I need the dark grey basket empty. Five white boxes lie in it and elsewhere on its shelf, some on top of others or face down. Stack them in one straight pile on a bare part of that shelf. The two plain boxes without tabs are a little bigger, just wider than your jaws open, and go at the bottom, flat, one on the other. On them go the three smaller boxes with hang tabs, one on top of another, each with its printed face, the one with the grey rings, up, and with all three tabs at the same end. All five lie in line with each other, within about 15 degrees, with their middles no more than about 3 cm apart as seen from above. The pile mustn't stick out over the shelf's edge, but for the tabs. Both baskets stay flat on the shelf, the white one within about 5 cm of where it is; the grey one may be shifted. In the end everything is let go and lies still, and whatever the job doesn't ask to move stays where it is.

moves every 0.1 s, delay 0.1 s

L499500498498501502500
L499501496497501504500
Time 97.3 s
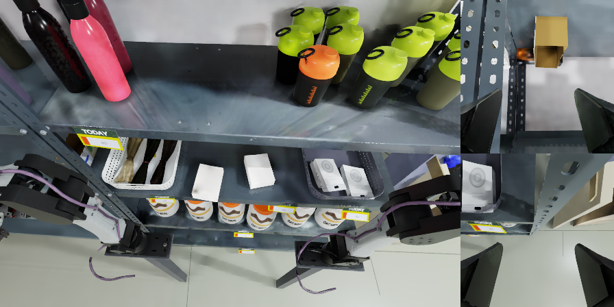C556 R652649316509556583600492495087 L355653332502589546400500504087

L498501492494503508500
L498500489491504512500
L500499486487506517500
L501496483484507520500
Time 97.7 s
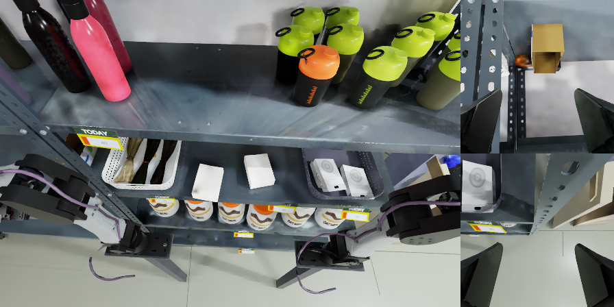C556 R652649316509556582600492495087 L354654329494592539401491507087

L501495482481508522500
L500495482480508522500
L501497482479508521500
L502496481478508521500
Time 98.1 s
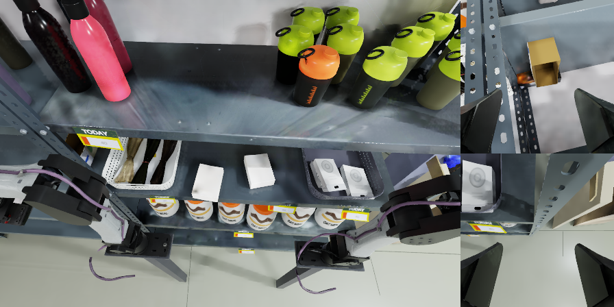C556 R652649316509556583600492495087 L356654325481595526404477515087

L503495481477508521500
L504493482476508521500
L506493482476508520500
L507493482475508520500
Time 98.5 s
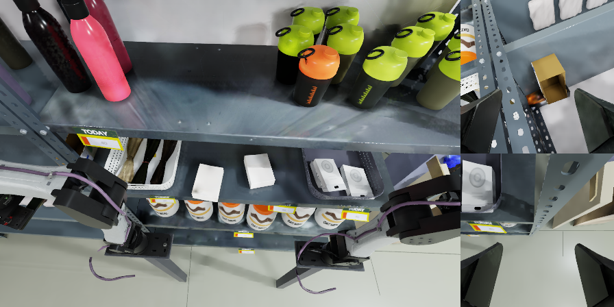C556 R652649316509556582600492495087 L359653321465593509411464529087

L509494482475508520500
L511494482475508520500
L513495482475508520500
L513495483475508520500
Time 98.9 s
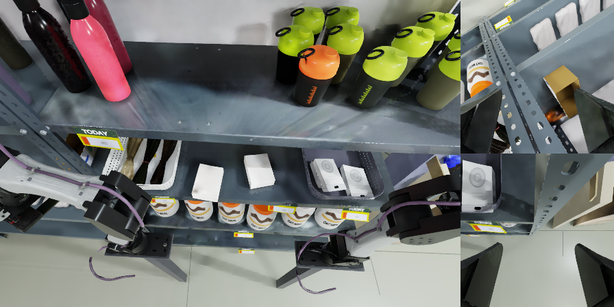C556 R652649316509556582600492495087 L366653318451587495422458547087

L514498484476509519500
L514499484476510519500
L513501485477511519500
L512502487478511519500
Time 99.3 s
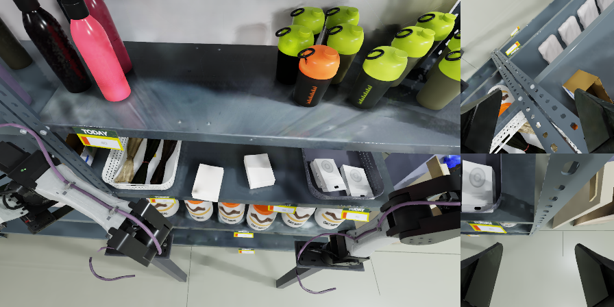C556 R652649316509556582600492495087 L375656315436576487437459566087

L509503489479512519500
L507505490481513519500
L504506493482513518500
L503506496484514518500
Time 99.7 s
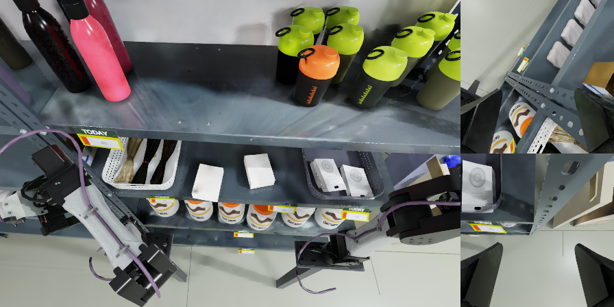C556 R652649316509556582600492495087 L381661314424563489458464583087

L501505501486515518500
L500505503488516518500
L499504507489516518500
L499504511491517517500
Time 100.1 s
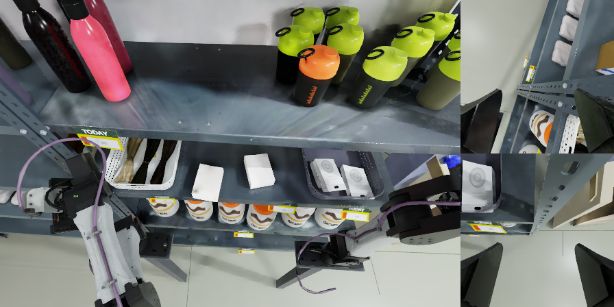C556 R652649316509556582600492495087 L384667317415553500483472595087

L500503515492518517500
L501502517494518516500
L503501521496518516500
L504501523497518515500
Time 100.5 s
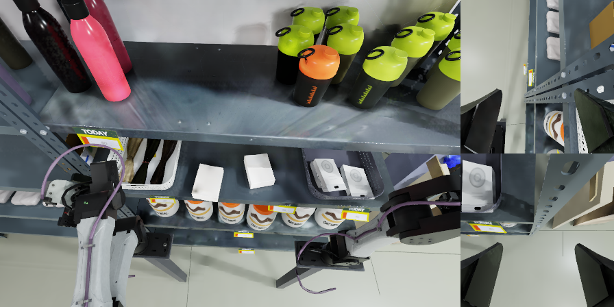C556 R652649316509556582600492495087 L387671323412544519512481597087

L507501525499519514500
L509500526500519513500
R494504501 L513498528501520512500
R489507502501501500500 L516498529501520511500
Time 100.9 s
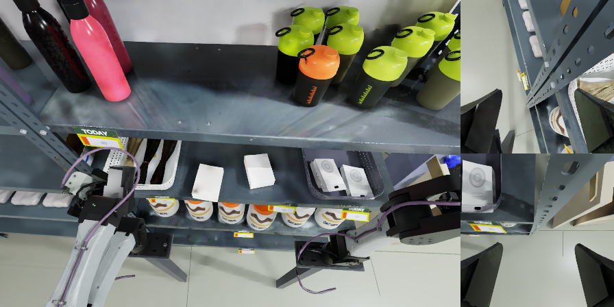C556 R652650316509556583600492495087 L392675332417537540539487591087

R481512505 L520497530502521510500
R476510508501502497500 L523497530502521509500
R473511512501502495500 L528497529502521508500
R472513516502501495500 L531496528502521507500
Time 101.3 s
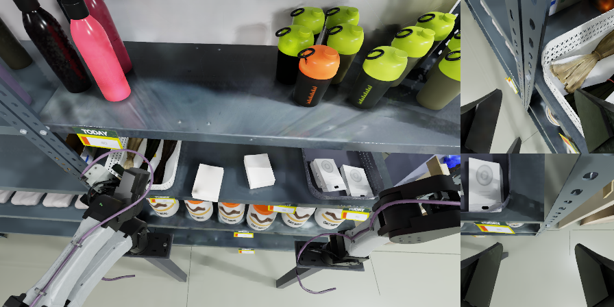C556 R644656317508556583600494494087 L402676341429534562563491577087

R483508513502501496500 L520496519502513506500
R486509516502500497500 L521496518503512505500
R486512519502500497500 L526495519503514505500
R485511518502500498500 L524495517502513505500
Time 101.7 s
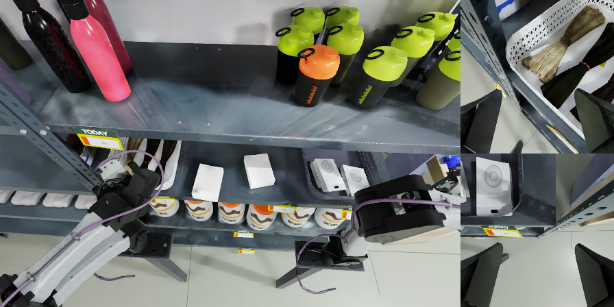C556 R637662322508556583600494495087 L411677347442532575578494563087

R486509521502500497500 L527495516502513504500
R489509524503500496500 L531495516502514503500
R490509522502499497500 L528495514502513502500
R491508525503499498500 L531494514502513501500
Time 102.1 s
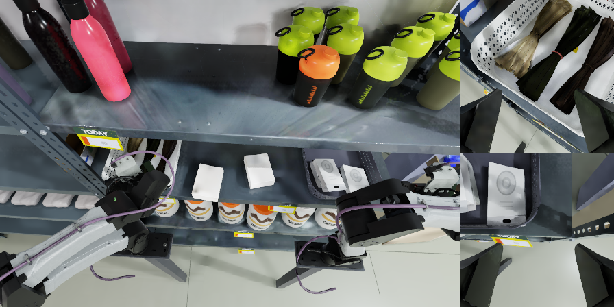C556 R630668330505554584600495498087 L422677351456532584588497547087

R493508529503499497500 L536493514502515500500
R494507525503500497500 L533494512502514500500
R495503526504500496500 L536493511501514498500
R498500528505500496500 L541491511502515497500
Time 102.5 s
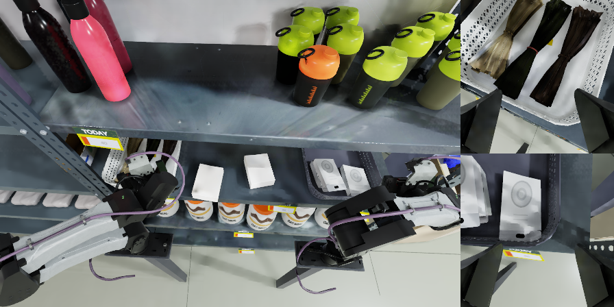C556 R626672337502553585600496501087 L430677353466532589593499536087

R496500530505499496500 L542491511501515497500
R494498529506500497500 L546488511501516496500
R494495528506500496500 L550483511502516494500
R491493529507500496500 L555481511502518494500
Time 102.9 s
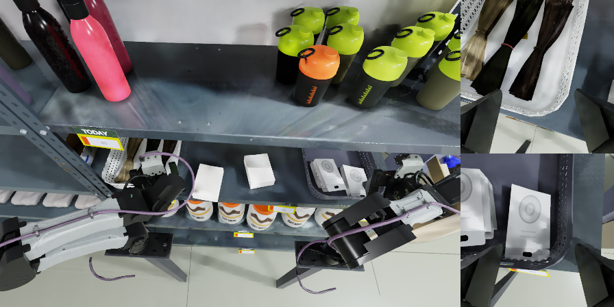C556 R621675345497551586600498505087 L441678354481535592598502520087

R490492527507499496500 L557481510502518494500
R490492525507500497500 L557482509501517493500
R490490524507500497500 L559481508501517492500
R495490518506501496500 L546481507502513492500
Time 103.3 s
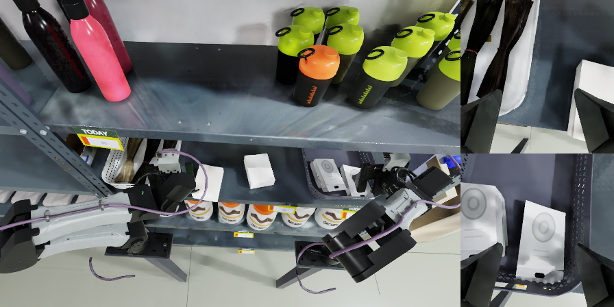C556 R614676352492548588600499509087 L456678355497538592600502503087

R494489516506501496500 L547481507502513492500
R492490515506501497500 L550482507501513493500
R486491517506500497500 L558480507501515493500
R492490514505500497500 L548482506501512493500
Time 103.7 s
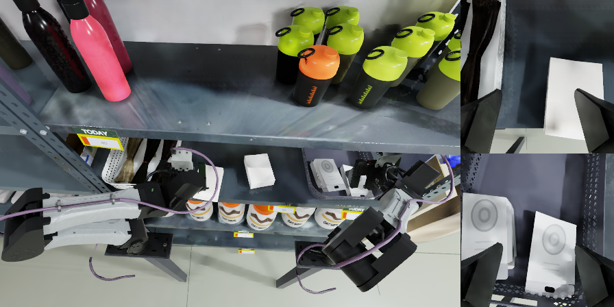C556 R609676356490546588599500512087 L468677356508541591600501491087

R491490512505501497500 L547485508500512493500
R490489510505501497500 L549485512500512493500
R483491509505500497500 L557487515498513494500
R489490508505501497500 L546486512499511493500
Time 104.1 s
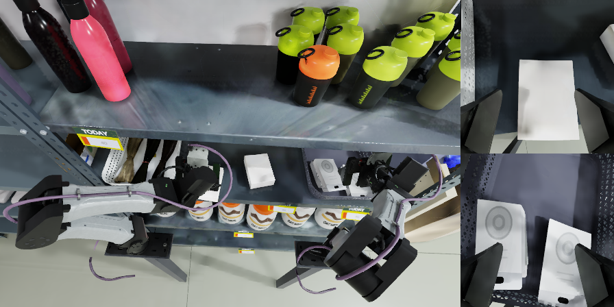C556 R603677358487546588599501515087 L479679357517546587598502479087

R489492505503502497500 L533492520496507495500
R489493503502502497500 L521498526493503497500
R486494501502501498500 L518503530491501499500
R492495501502502498500 L516501519494502498500
